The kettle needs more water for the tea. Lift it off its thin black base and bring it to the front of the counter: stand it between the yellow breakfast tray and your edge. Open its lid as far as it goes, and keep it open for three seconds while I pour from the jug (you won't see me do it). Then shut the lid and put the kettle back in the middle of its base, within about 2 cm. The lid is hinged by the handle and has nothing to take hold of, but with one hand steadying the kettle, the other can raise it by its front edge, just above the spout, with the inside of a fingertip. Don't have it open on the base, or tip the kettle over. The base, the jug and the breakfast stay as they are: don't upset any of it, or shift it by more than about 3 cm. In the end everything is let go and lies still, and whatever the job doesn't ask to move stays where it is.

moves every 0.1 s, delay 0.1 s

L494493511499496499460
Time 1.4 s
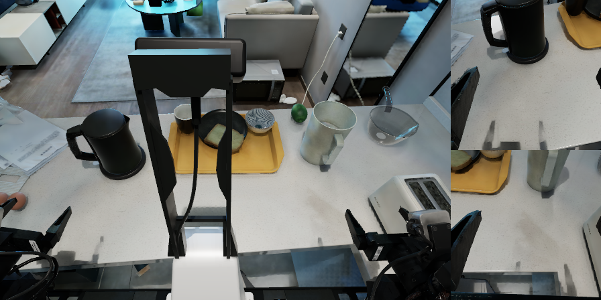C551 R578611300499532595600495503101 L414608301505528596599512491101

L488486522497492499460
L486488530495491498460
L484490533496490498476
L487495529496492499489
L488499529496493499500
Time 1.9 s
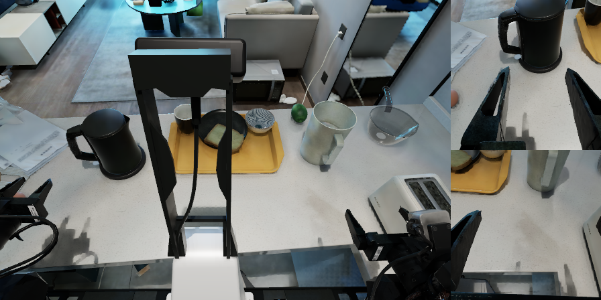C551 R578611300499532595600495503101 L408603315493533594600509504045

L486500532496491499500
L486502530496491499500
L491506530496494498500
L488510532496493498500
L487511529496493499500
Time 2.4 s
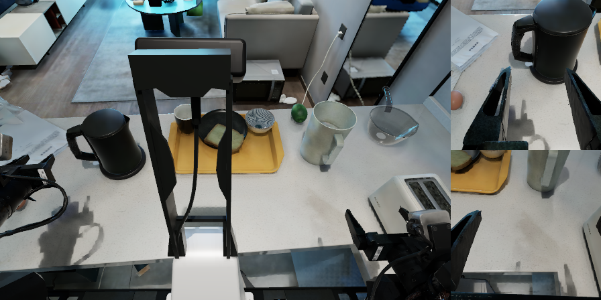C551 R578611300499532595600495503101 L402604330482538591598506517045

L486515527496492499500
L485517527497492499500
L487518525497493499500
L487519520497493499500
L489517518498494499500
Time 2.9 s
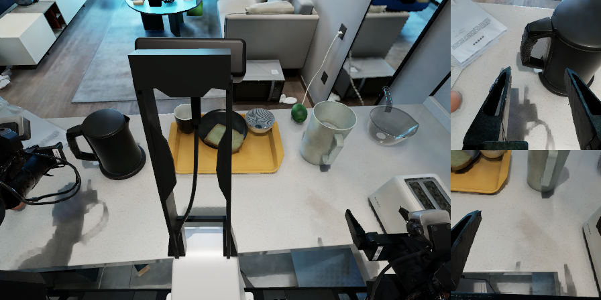C551 R578611300499532595600495503101 L396612342472543586596505528045

L490515515498495499500
L492513512498496500500
L493508508499496500500
L494507507
L495506506500498500500
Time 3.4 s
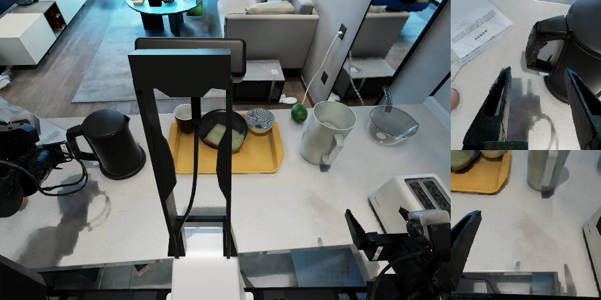C551 R578611300499532595600495503101 L393618348467546583594505534045

L495506505
L496505504500498500500
L496504504
L496504504500498500500
L496503503
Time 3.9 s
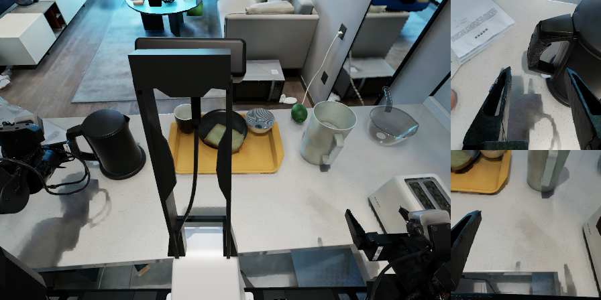C551 R578611300499532595600495503101 L392621350466547581593505536045

L497501502
L498499501
L498498500
L498498500
L498498501
L498498501
hold
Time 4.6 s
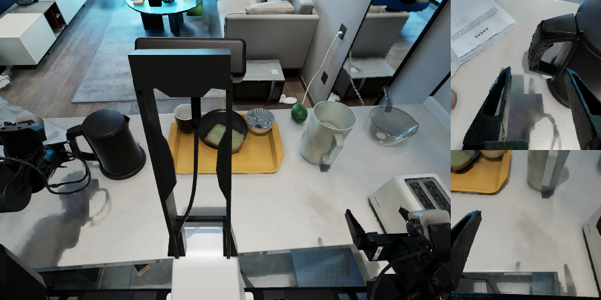C551 R578611300499532595600495503101 L391622350465547581593505536045

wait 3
L496511508497499500500
L493521516495498499500
L491530521494498499500
L491531522493498500500
L494522515495499500500
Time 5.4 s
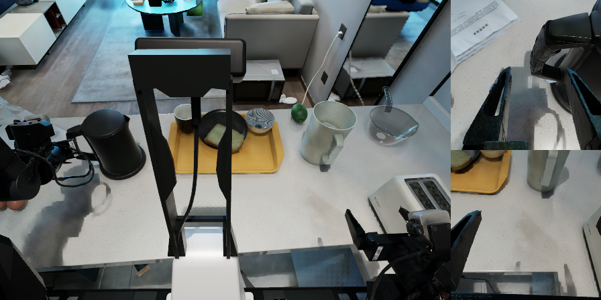C551 R578611300499532595600495503101 L388631358463552577592507539045

L494521516496499499500
L492525519495499499500
L494521515496499500500
L496518511497500500500
L496516512
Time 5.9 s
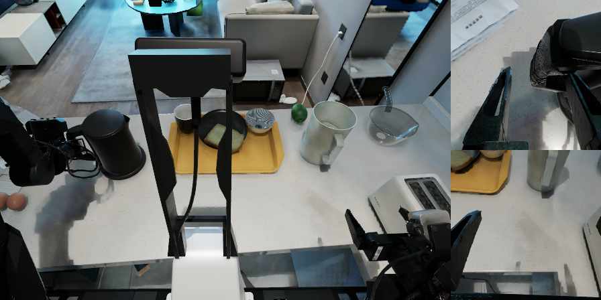C551 R578611300499532595600495503101 L385640365462557573591509540045

L495515512
L496516510
L499509506499500500460
L500504502499500500460
L501500501500501500471
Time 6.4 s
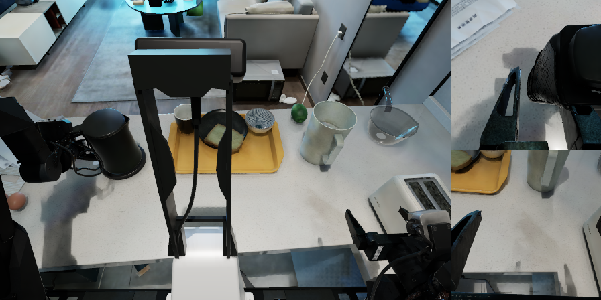C551 R578611300499532595600495503101 L384646369463558573591509539021

L498500499500499500480
L498500499500499500480
L498500499500499500480
L498494499
L498488499
L499479501
L499471504
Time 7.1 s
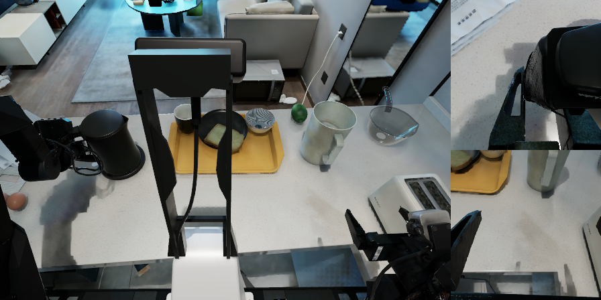C551 R578611300499532595600495503101 L384646367462562569591511540021

L500468508505501500490
L501465513508501500490
L502468517511501500490
L502470519512501500490
L502472519512501500490
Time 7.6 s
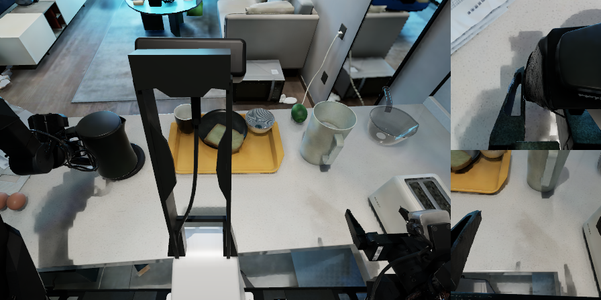C551 R578611300499532595600495503101 L383643364461566564591514540021

L502472518512501500490
L502472518512501500490
L503472519512501500490
L502477516510501500490
L501487509506501500490
L501496503
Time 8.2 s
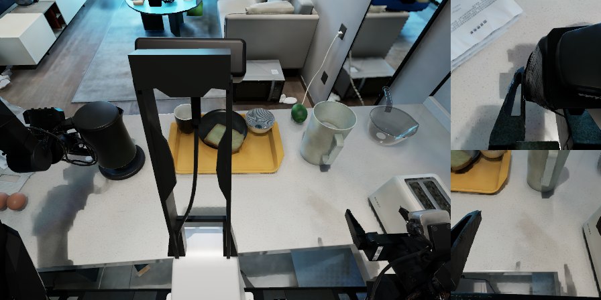C551 R578611300499532595600495503101 L383636368461559571591511541021

hold
hold
hold
hold
L512497491500502500490
L524494483500504500490
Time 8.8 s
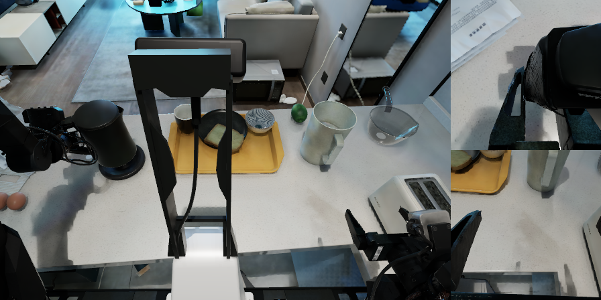C551 R578611300499532595600495503101 L383636367461559571591511541021

L523495485500505499490
L524495485500505499490
L526492482501505500490
L528492478501505501490
L534494479500507499490
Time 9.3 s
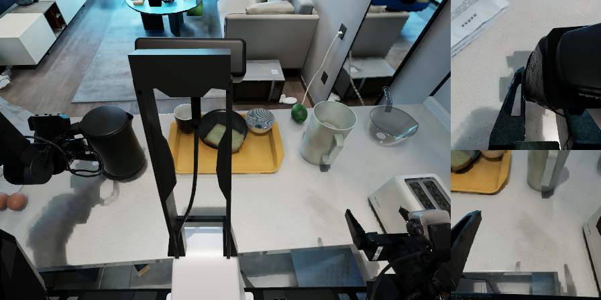C551 R578611300499532595600495503101 L395633359467558574594511534021

L534495480500506499490
L533495480500506500490
R498495503496500502500 L535496483500507500490
R497491506492500503500 L537496484500507499490
R497488508491500503500 L536497486500507499490
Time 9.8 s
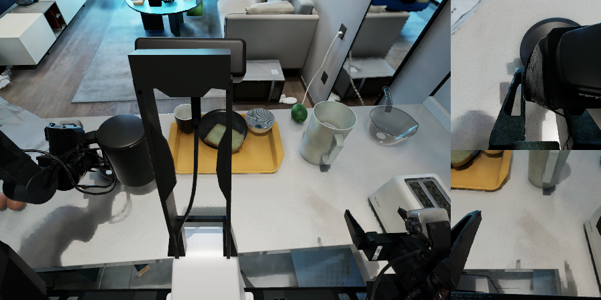C551 R577610301498538593600497503101 L411630350473558577596511525021

R496487510490499505500 L537499488500508499490
R495487513488499506500 L539501489499507500490
R493486514487498505500 L539502490499507500490
R494488516487499505500 L540503494499508500490
R495489519488500505500 L541503497499508500490
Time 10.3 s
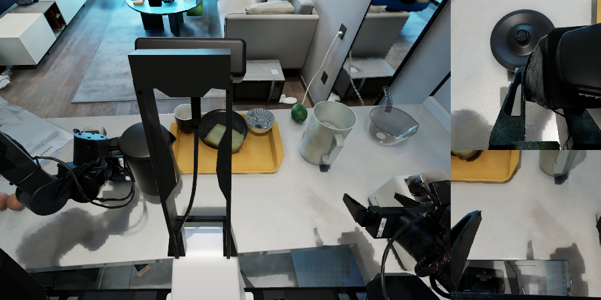C551 R575604306493555584600507504101 L429630345482558579598511514021

R494491519488499505500 L540502498500508500490
R491492520487499505500 L540503499500508500490
R490493522487499506500 L540504501500507500490
R488495522488498505500 L540504502499507499490
R488498523487499505500 L540504501499507499490
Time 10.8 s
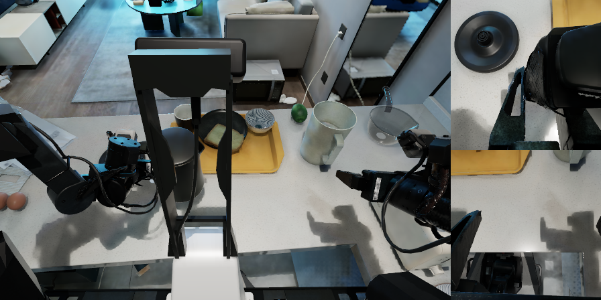C551 R571600316486570570598517502101 L447631346492558581599511502021

R483499523487498505500 L540503501500507500490
R484500524488499505500 L539504501500507501490
R479502523488498505500 L539504501500507501490
R476505523487499505500 L540504501500507501490
R474506523487497505500 L540503500500507500490
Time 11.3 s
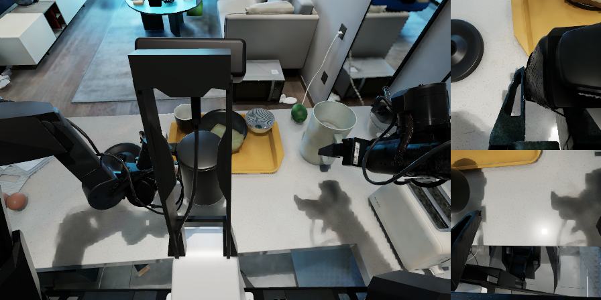C551 R562601327478582553596527498101 L465633347500558581599511492021

R472508521488498505500 L535507500500506500490
R469509519489499505500 L531512500500506500490
R467510516489498505500 L527515499500505501490
R466510514489498504500 L518516498500504501490
R465511512490498504500 L510516498
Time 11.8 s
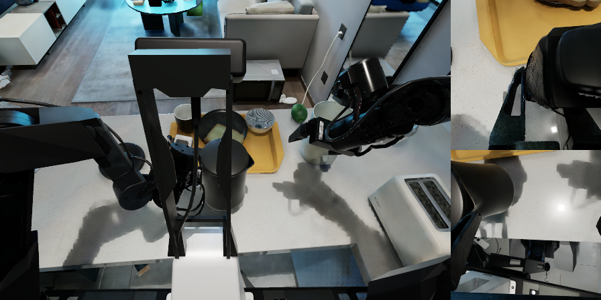C551 R548605336470588537594534493101 L477639347507559581598512483021

R465511510490498504500 L505516499
R464512507490498504500 L501517498
R463512505491498504500 L500519497
R464512503491498504500 L501519496
R465512501492498503500 L499516497
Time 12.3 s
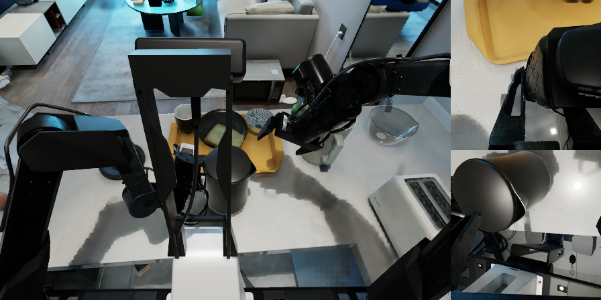C551 R531611340463591522591540488101 L478646348507558581598511484021

R469511500493499503500 L497512497
R473509499494499503500 L496509498
R479507499495499502500 L497507498
R484505499497499501500 L498505498
R487504498498499501500 L500503497
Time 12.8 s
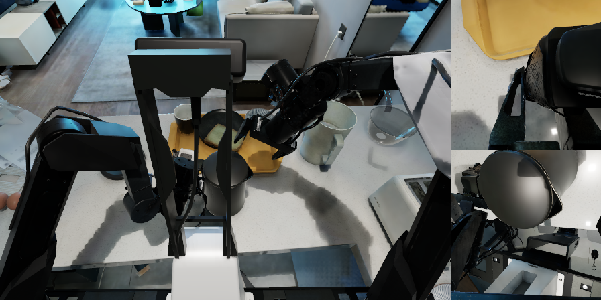C551 R519615340460591513590542485101 L477650348507558581598511484021

R489503498498499501500 L500502497
R490503499498499501500 L500502496
R491503499498500501500 L500502496
R491503498498500501500 L500502496
R491502499498499501500 L500502497
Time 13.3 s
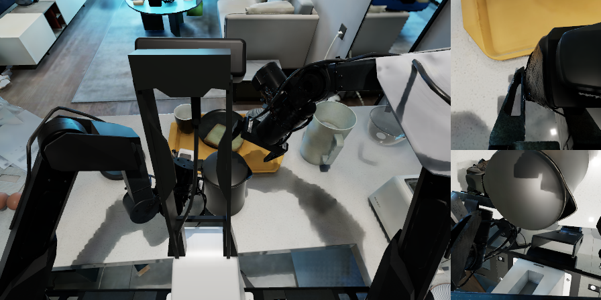C551 R515616340459591510589542484101 L477650348507558581598510484021

R491502499498499501500 L501502497
R494502499 L500502497
R497501499 L500502498
L500502498
L500502499
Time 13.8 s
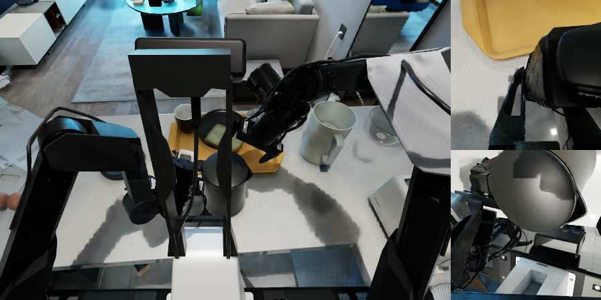C551 R513617339458590508589543484101 L477650348508558581598511483021

L500502499
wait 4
R496507496500501500500
R491514492
R489519488499501500500
R490521488
R494519492
R498517496
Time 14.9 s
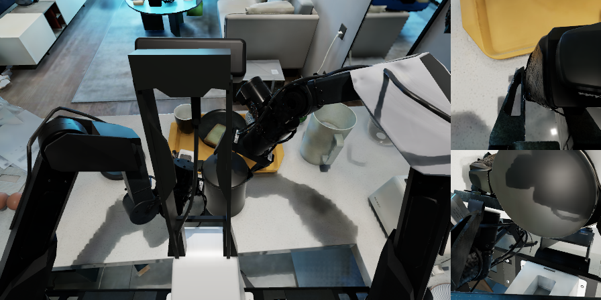C551 R507624336456589509588545482101 L477650348508558581598511483021

R500513500
R501510501
R500506501
R498504500
R495503501
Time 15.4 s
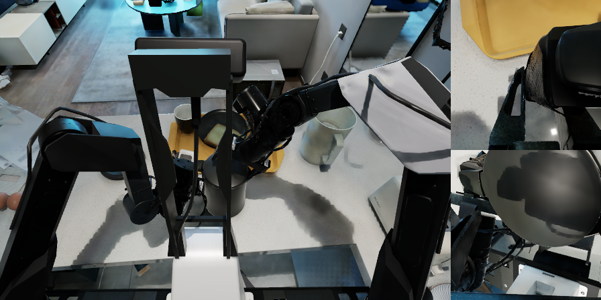C551 R507627336456589509588545482101 L477650348508558581598511483021

R492503502
R491501501
R491499500
R492496499
R493493499
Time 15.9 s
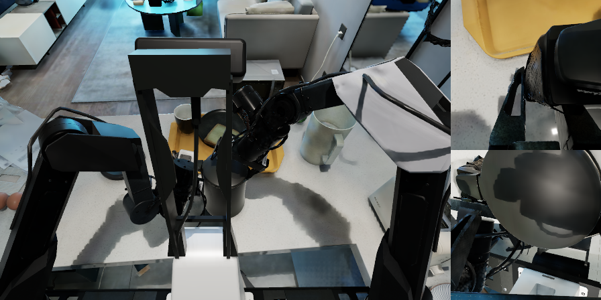C551 R506627336460591509589541481102 L477650348507558581598511484021

R492489500
R493487500
R493486501
R492485501
R491484501501500503500
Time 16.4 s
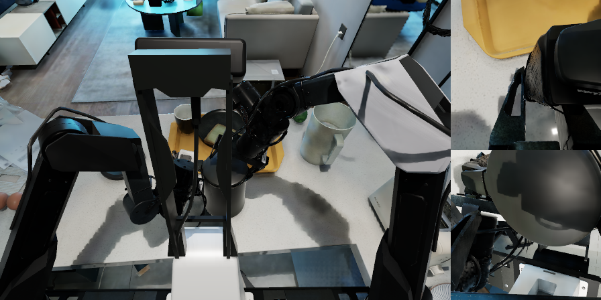C551 R506624336461592507590540481102 L477650348507558581598511483021

R490483501502500503500
R491482501502499503500
R491482502501499504500
R499487500501499504500
R506491499502500503500
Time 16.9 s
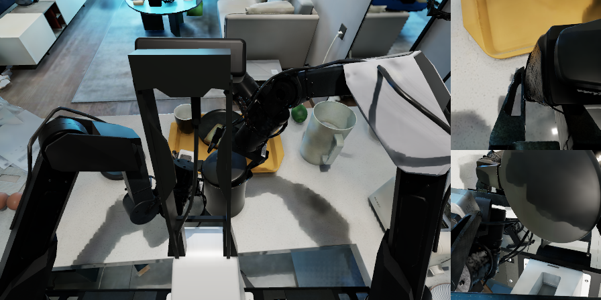C551 R504618336460591508589541481102 L477650347507558581598511483021

R510502499
R511511499
R509519499 L498500501
R504520500 L498500501
R496515502 L498500501
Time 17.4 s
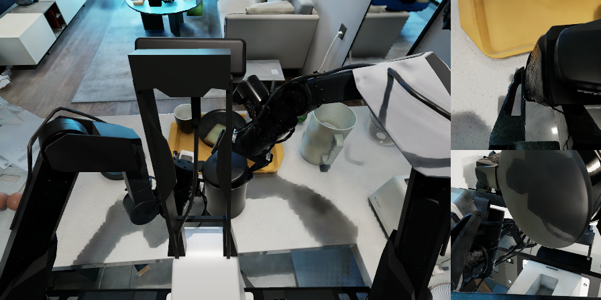C551 R507622336457590510588544482102 L477651347508558581598511482021

R491511502 L498500501
R488503503 L498500501
R488497503 L498500501
R490488503 L498500501
R493483503 L498499501
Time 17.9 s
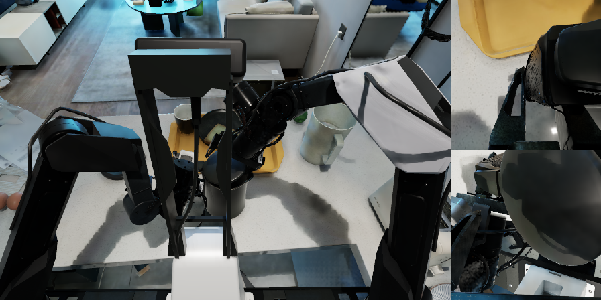C551 R502623336458590508588543481102 L477651347508558581598511482021

R493477503501500504500 L498499501
R491474503502500507500
R489471504503500509500
R487468504503500510500
R485471505503500510500
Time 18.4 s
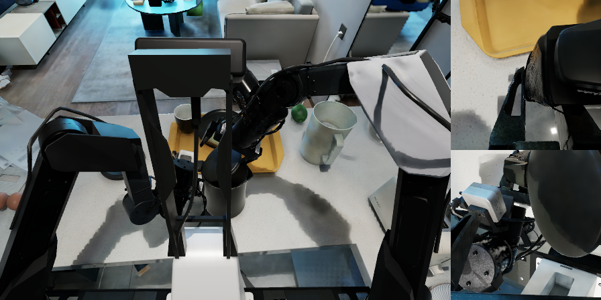C551 R498612337450586510584551482102 L477651347508558581598511483021

R484474505503500510500
R484478505503500509500
R483480505503500508500
R486486504502500505500
R490491504501500503500
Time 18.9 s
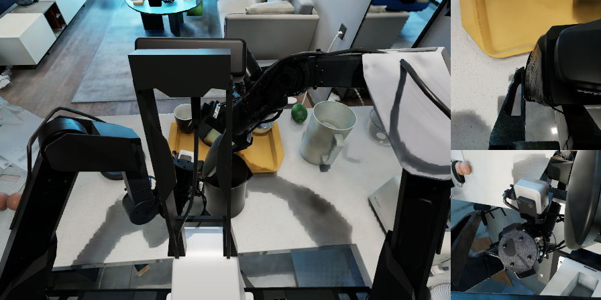C551 R491603339439579513577562484102 L477651347508558581598511483021

R492495503
R493496502501500502500
R493496502
R493497502
R495498502
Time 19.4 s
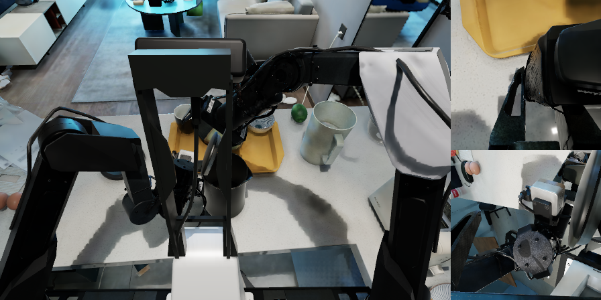C551 R488601340438577513576563484102 L477651347508558581598511483021

R497499501
R498499501
R498498501
R498498501
R498499501
R498499501
R498499501
R498499500
hold
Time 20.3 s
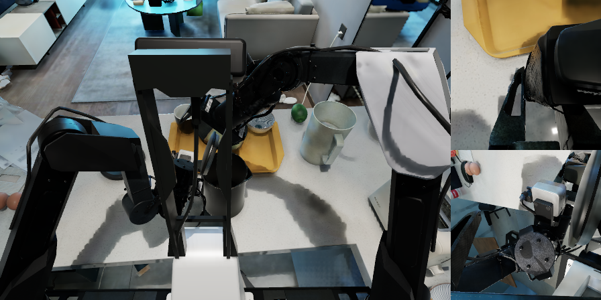C551 R488601340438578513576563484102 L476651347507558581598511483021

L502502500
L502503500
L502503500
L502503499
L502503499
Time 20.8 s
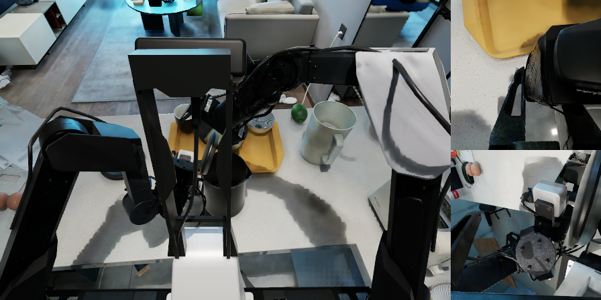C551 R487601340438577514576563484102 L476651348507558581598511484021

L502503499
L502502499
L501502499
L501502499
L501502499
L501502499
L501502499
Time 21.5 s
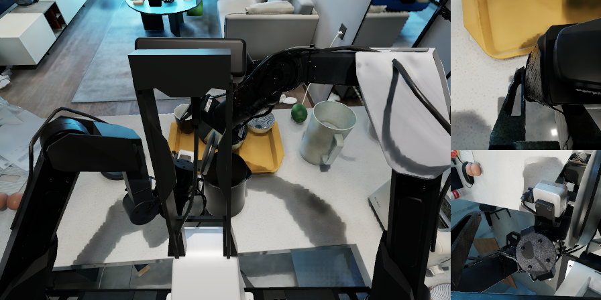C551 R487601340438577514576564484102 L476651348507558581598511484021

L501502499
L501502499
L501502499
L501502499
L501502499
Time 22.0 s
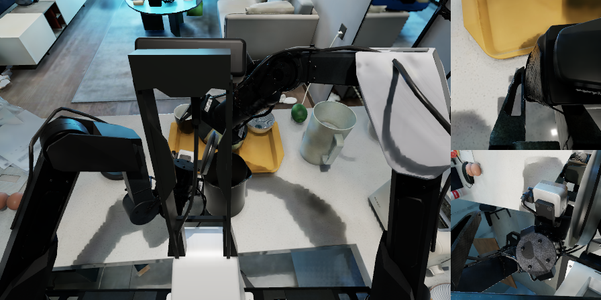C551 R487601340438577514576563484102 L477651348507558581598511484021

L501502499
L501502499
L501502499
L501502499
L501502499
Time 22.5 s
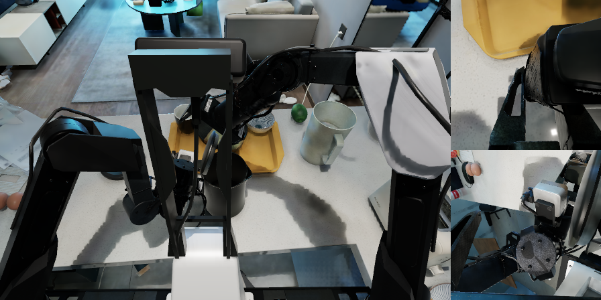C551 R487601340438577514576563484102 L477651348507558581598511484021

L501502499
L501502499
L501502499
L501502499
L501502499
